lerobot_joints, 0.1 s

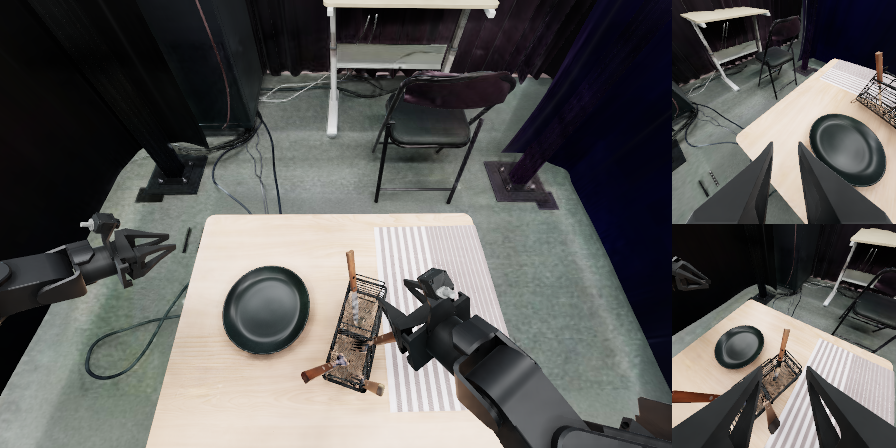R joints 1 40 73 -134 -7 -45 38, 332 -69 286, 71 47 -53, 55 -84 -2, 49. L joints -6 -56 -13 77 31 -46 8, 459 370 203, 59 -66 -47, -74 -67 0, 28. Torso joints 57. Base. Camera 217 25 701, 50 0 -87, 0 -100 0
{"right_j1.pos": 0.6, "right_j2.pos": 40.1, "right_j3.pos": 73.1, "right_j4.pos": -133.9, "right_j5.pos": -6.6, "right_j6.pos": -44.7, "right_j7.pos": 38.1, "right_grip.pos": 49, "left_j1.pos": -6.0, "left_j2.pos": -55.8, "left_j3.pos": -13.3, "left_j4.pos": 76.8, "left_j5.pos": 31.1, "left_j6.pos": -45.8, "left_j7.pos": 8.1, "left_grip.pos": 28, "t1.pos": 56.7, "forward.pos": 0.0, "left.pos": 0.0, "turn_left.pos": 0.0}

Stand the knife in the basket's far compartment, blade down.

{"right_j1.pos": 1.2, "right_j2.pos": 40.1, "right_j3.pos": 72.8, "right_j4.pos": -133.9, "right_j5.pos": -6.5, "right_j6.pos": -44.4, "right_j7.pos": 38.3, "right_grip.pos": 50, "left_j1.pos": -6.0, "left_j2.pos": -55.8, "left_j3.pos": -13.3, "left_j4.pos": 76.8, "left_j5.pos": 31.1, "left_j6.pos": -45.8, "left_j7.pos": 8.1, "left_grip.pos": 29, "t1.pos": 56.7, "forward.pos": -0.1, "left.pos": 0.0, "turn_left.pos": 0.0}
